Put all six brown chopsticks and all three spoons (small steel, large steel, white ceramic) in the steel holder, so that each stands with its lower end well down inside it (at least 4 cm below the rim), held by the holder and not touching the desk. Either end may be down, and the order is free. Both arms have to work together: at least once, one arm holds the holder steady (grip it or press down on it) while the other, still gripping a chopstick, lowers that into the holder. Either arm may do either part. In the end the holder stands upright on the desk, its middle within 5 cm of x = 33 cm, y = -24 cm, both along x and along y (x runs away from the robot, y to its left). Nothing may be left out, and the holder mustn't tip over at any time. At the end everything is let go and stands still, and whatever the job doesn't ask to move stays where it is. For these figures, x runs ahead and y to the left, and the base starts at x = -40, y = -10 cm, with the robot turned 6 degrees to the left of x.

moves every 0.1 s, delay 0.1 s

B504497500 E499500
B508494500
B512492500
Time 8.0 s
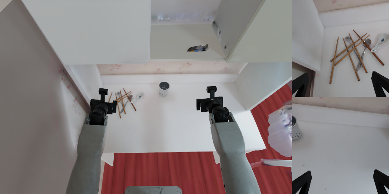C558 R587683359509561579599486500089e577652208 L440683356492562578599515498090e449652205 E500558

B515489500
B517488500
B517488500
B517488500
B517488500
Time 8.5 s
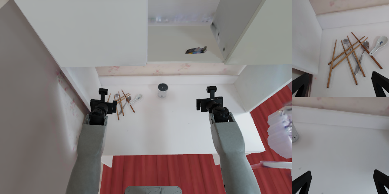C557 R585679361509561579599486499089e575649209 L439679358493562578599515498090e447649207 E500558

B517488500
B517488500
B517488500
B517488500
B517488500
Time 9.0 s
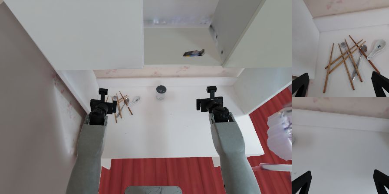C557 R590678365509561579599486500089e581648214 L444678361492562578599515498090e453647210 E500558

B517489500
B517489500
B517489500
B517488500
B517488500
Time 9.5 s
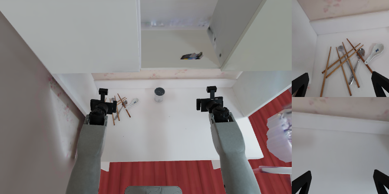C557 R590680364509561579599486499089e579650213 L443680361493562578599515497090e451649210 E500558

B517488500
B517488500
B517488500
B517488500
B517488500
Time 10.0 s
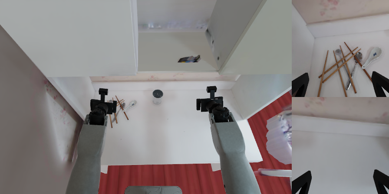C558 R592680361509561579599486499089e582650210 L446680358493562578599515498090e454649207 E500558

B517488500
B517488500
B517488500
B517488500
B517488500
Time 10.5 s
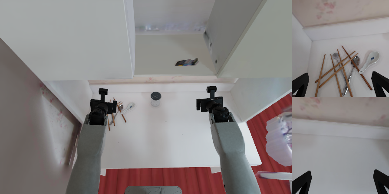C557 R588680367508561579599486501089e580649216 L441680362491562578599515499090e452649211 E500558

B517488500
B517488500
B517488500
B517488500
B517488500
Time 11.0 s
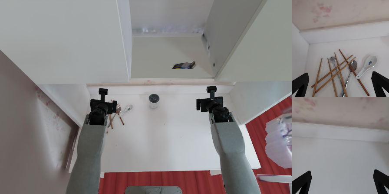C557 R589681362510561579599486499089e578651211 L442681361493562578599515497090e450651209 E500558

B517489500
B517489500
B517489500
B517488500
B517488500
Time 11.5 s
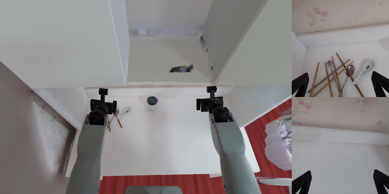C557 R585681363510561578599486499089e573650212 L438681362493562578599515497090e445650211 E500558

B517488500
B517488500
B517488500
B517488500
B517488500
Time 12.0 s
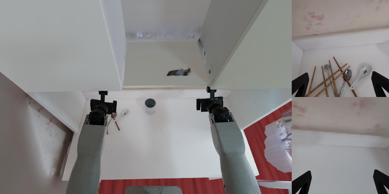C557 R590684362509561579599486500089e580653210 L443684359492562578599515498090e452653208 E500558

B517488500
B517488500
B517488500
B517488500
B517488500
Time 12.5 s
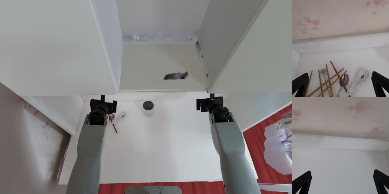C557 R589681363509561579599486500089e580650212 L442681359492562578599515498090e452650208 E500558

B517488500
B517488500
B517488500
B517488500
B517488500
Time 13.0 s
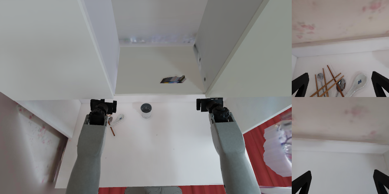C557 R590681364509561579599486499089e579651213 L443681361493562578599515498090e451650210 E500558

B517489500
B517489500
B517489500
B517488500
B513491500
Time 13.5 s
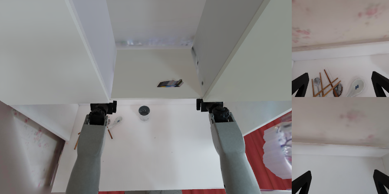C557 R587680364509561579599486499089e577649212 L441680361493562578599515498090e449649210 E500558

B509494500
B505496500
hold
hold
hold
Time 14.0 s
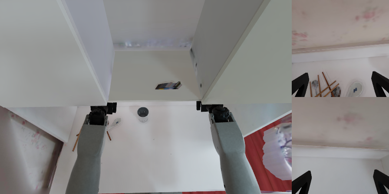C558 R588682359509561579599486499089e578651207 L441682356493562578599515497090e449651205 E500558

hold
R489507496503495501500
R478514491505490502500
R463527483507483503500
R459538476508480504500
R456541476509479505500
R455542477508480505500
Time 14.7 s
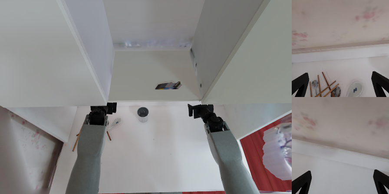C558 R572689355486549586597490521089e582651200 L441682356493562578599515497090e449651205 E500558

R452540481508480506500
R451539483508480507500
R453538486507481507500
R453536491507482507500
R452534497507483507500
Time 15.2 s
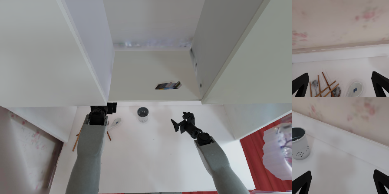C558 R546709344451533581584495553089e584650200 L441682356493562578599515497090e449651205 E500558

R452534499506484508500
R449533500505485508500
R449532501504485508500
R458526503503488507500
R467519505503490506500
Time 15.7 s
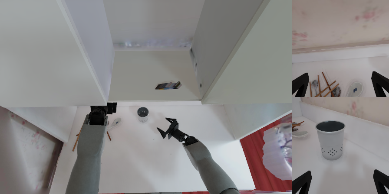C558 R523727340427519566567500574089e576651218 L441682356493562578599515497090e449651205 E500558

R482508505502495503500
R492500506
R498495505
hold
R501502499
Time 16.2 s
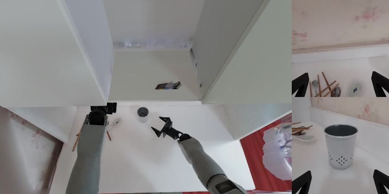C558 R515729343422513561561500579089e570649229 L441682356493562578599515497090e449651205 E500558

R501502499
R501502499
hold
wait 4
R490504506500500501500
R481507513501500502500
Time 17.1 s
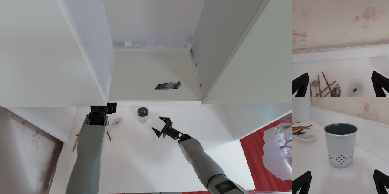C558 R516730342422514561562500579089e569648231 L441682356493562578599515497090e449651205 E500558

R473510519501500503500
R464500529503500504500
R463495534504500503500 L503514499495505499500
R464497533504500503500e470493549 L505529497489510499500
R469500527502500502500e479505529 L504541497485514500500
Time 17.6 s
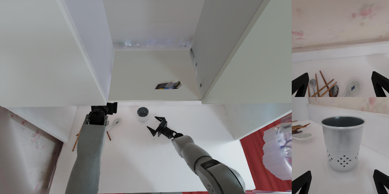C558 R506735349422511562562501578089e558643249 L444684355497566575599513492090e447651206 E500558

R475501521 L498546498484514501500
R480503514 L496538499486512502500
R484505512 L495526502489510502500
R483502514 L497517502492508502500
R482500517 L497512502494506502500
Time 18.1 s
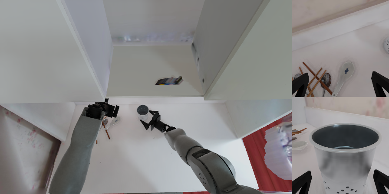C557 R497729358422510562562502578089e552637259 L447694355512582556595508469090e432647216 E500558

R485496514502499501494 L497512501494506502500
R491496508502499501494 L499513500494506502500
R496497505501500500487e504508495 L497512501494506502494
R498497504501500500491e506509492 L496510501494505502494
R502501501500500500488e506508493 L495509502494505503500e445471528
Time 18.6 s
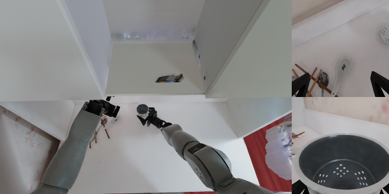C557 R495724362422508562562501579078e554635262 L453697354517587546590505457085e425643223 E500558

R505501502500500500491e503506495 L492508503494505504500e449470530
R504502502499501500486 L488508503493506504500e458472530
R496502497500500500487 L484507506494506505500e470477528
R502494493500499500487 L486506507495506505500
R508483490 L493506506496505503500
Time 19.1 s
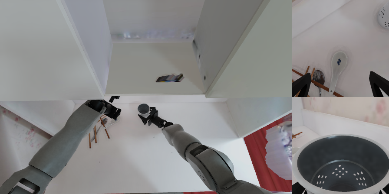C557 R497723363422508562562501578077e557637258 L454703353517593533585503447083e410632234 E500558

R524482477e548537433 L498508503495506503495
R542487467501499500490e555533430 L499510502495506503495
R553492460e556526433 L500510501494506503495
R556495456500499499490e553519437 L495507505495505503500
R556498456500498499490e548513444 L493504508496505504500
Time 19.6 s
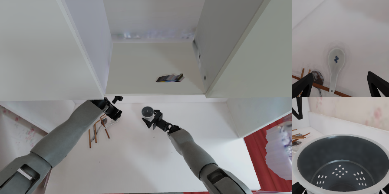C557 R506718353421508561561501579077e572647237 L456709352517596521578500437077e407627243 E500558

R553499459e542508452 L495507506496506504500
R549502463501499500490 L498512504496506503500
R544503467 L500516502495506503500
R537503472501498500490 L499521504497504503500
R531501478 L503523505498502502500
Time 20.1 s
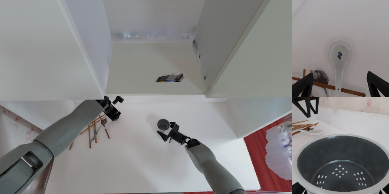C557 R529722332419510558559503581077e590650217 L452715352511599512571500430076e407623251 E500558

R521504490 L507527503
R512507497 L506529500
R503505501 L504519500e508502507
R501504503 L503508499e501498506
R502504502 L500499503
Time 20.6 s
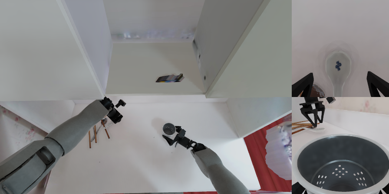C557 R536723328419507558558501581077e594650214 L454727351510599509570499429076e413625255 E500558

R502503501 L498495507
R502502501 L497497506
R502501501 L498500502
R502501501
hold
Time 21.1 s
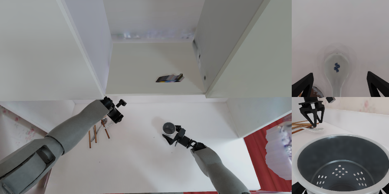C557 R536723329419507558558501581077e593650215 L455726352511599509571499429076e413625256 E500558

hold
hold
hold
hold
L496508502500501501500
L492515503499503501500
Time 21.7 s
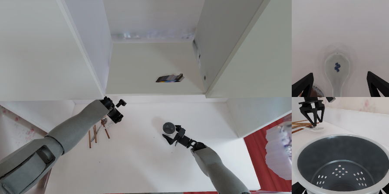C557 R536723329419508558558501582077e593650215 L454726353511599510570499429076e413625256 E500558

L494517503
L499516502
L506514500
L508512500
L506511500
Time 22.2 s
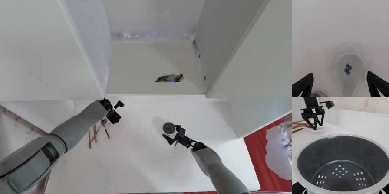C557 R536723329419508558558501582077e593650215 L450732354510599509569500428076e416625258 E500558

L504510500
L502509499500500500492
L504508499500500500492
L504506499500500500478
L504504498500500499483
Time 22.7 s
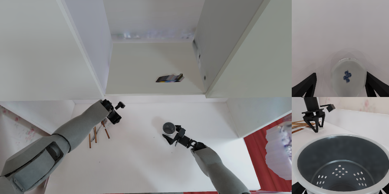C557 R536723329419508558558501582077e593650215 L451736354510599509569500428063e418626259 E500558

L504502499500500499483
L503503499500500500494e498498503
L502503498500500500486e498498503
L502502498499501500486
L501488498500500499487
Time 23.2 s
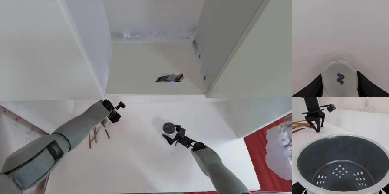C557 R536723329419508558558501581077e593650215 L451736354510599510569501428045e417625259 E500558

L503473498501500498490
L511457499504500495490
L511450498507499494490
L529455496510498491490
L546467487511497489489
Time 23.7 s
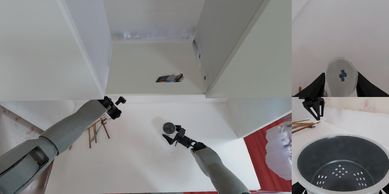C557 R536723329419508558558501581077e593650215 L457717356517597519570501429036e409623253 E500558

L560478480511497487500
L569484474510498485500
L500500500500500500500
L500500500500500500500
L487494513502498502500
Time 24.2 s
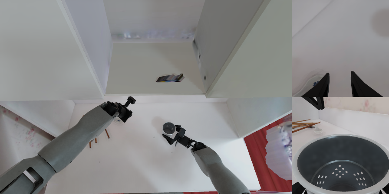C557 R536723329419508558558501581077e593650215 L477708349532590531572499431031e408629241 E500558

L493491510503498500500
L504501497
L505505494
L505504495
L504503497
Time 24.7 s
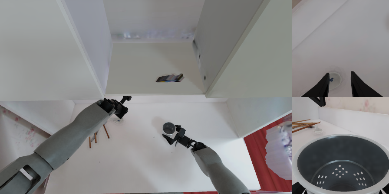C557 R536723329419508558558501582077e593650215 L472705354528589535574503433031e407627242 E500558

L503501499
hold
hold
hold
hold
